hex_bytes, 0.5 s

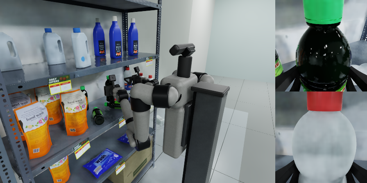R -85 347 1264, -86 -2 51, 51 0 86, 62. L -205 369 1084, -44 8 89, 90 0 44, 60. Base. Camera 552, 0 34 94, 100 0 0

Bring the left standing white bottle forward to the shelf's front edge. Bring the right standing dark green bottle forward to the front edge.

7378475A37BD7F9822C106CA94660B7A47C8821C71800800800
